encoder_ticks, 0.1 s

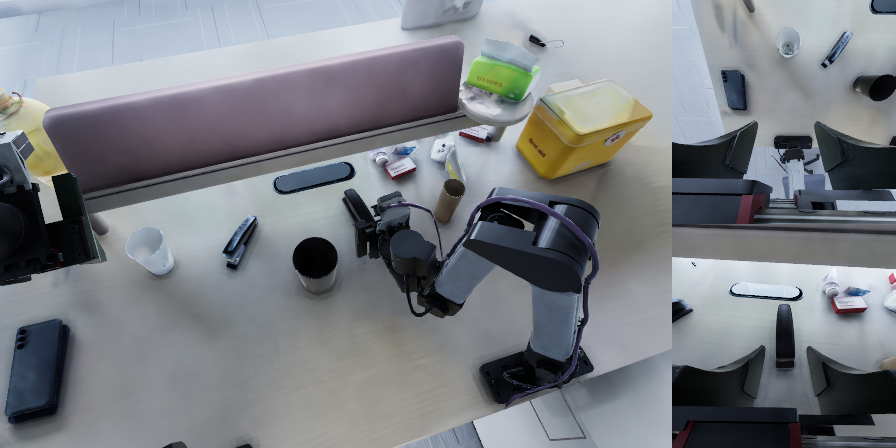R joints 41 115 28 75 35 6, 371 -114 48, 98 9 -17, 10 -100 1, 64. L joints 10 85 111 -88 5 9, 272 351 324, 48 0 -88, 0 -100 0, 87. Camera -24 80 747, 50 -15 -85, -29 -96 0
2510,3355,2366,2903,2442,2119,64,2166,3012,3313,1049,2105,2151,87

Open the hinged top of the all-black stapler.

2505,3362,2366,2912,2421,2115,64,2166,3012,3313,1049,2105,2151,87
